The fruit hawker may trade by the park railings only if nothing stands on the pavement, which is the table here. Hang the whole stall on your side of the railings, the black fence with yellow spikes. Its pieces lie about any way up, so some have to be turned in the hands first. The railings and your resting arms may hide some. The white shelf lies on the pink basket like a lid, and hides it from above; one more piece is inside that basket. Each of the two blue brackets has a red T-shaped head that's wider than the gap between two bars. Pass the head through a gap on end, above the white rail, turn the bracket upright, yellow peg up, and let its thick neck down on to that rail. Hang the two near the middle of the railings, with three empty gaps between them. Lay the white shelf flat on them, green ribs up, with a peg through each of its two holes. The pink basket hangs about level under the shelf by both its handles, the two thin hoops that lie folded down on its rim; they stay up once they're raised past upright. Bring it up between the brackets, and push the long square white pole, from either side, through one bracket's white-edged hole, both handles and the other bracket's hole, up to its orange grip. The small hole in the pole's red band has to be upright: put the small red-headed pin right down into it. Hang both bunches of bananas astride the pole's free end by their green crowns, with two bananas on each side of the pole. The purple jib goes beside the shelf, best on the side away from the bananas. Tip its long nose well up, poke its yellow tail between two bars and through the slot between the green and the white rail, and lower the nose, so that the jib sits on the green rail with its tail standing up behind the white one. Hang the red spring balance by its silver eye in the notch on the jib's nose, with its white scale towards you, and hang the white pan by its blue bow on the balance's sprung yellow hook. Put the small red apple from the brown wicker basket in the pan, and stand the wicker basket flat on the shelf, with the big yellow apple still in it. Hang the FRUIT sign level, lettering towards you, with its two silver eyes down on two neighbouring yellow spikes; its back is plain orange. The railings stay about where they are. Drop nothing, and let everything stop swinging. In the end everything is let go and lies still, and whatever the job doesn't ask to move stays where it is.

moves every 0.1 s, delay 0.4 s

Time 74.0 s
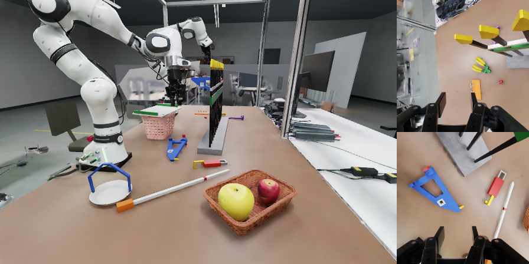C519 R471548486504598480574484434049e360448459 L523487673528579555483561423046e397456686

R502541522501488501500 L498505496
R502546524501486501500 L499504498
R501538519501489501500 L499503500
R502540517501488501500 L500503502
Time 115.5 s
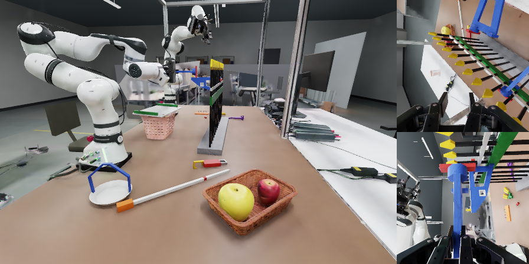C519 R467505563546501589500600500013e326477475 L519454605528571435472570565040e436445743

R529506503
R527506503e540468504
R523507503e537471501
R520506504
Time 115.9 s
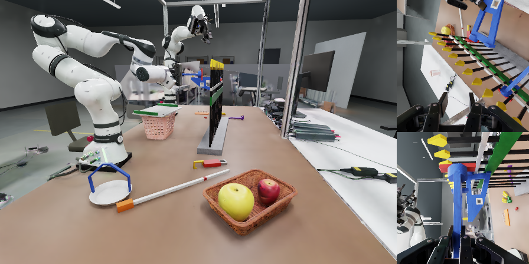C519 R476509563546500589499600500013e335468482 L519454605528571435472570565040e436445743

R518505504 L499501501
R517504503 L499502501
R517503502 L499502501
R516503502e527481496 L499502500
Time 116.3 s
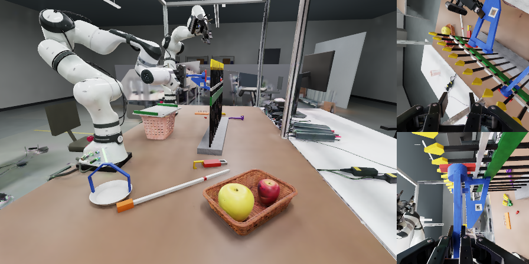C519 R480510562547500588499600501013e341463484 L519454606528571435472571565040e436445743

R513502503e524483494 L499502500
R510501503 L499502501
R508501504 L499502501
R506501504
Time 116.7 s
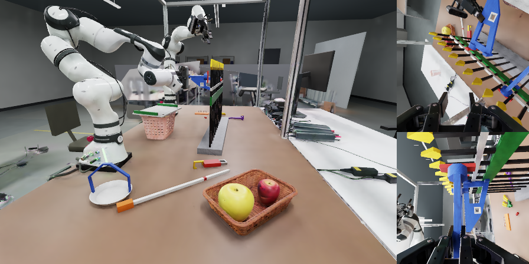C519 R484512562547500588499600501013e347459485 L519454606528571435472571565040e436445743

R505500504
R504499503
R504499503
R503500502
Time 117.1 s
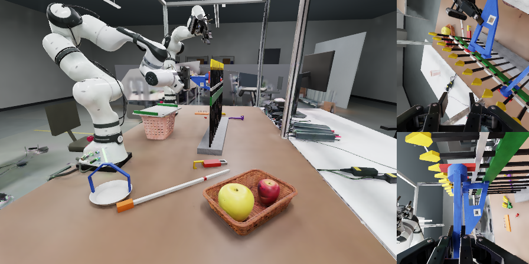C519 R485512562547500588499600501013e350457484 L519455606528571435471570565040e436445743

R502501501
R501502500
hold
hold
